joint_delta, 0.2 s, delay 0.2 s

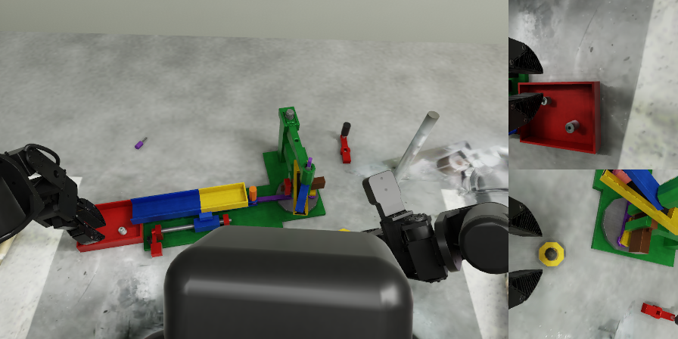R joints -81 -74 105 -136 -108 28 -47, 364 -181 56, 46 20 -87, 40 -92 0, 39. L joints -127 89 -138 -124 -156 -40 57, 354 358 86, 6 -25 -97, 98 21 0, 23. Camera -20 18 833, 59 2 -81, 4 -100 0

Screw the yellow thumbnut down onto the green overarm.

R510542505548507488513515 L500500500500500500500501
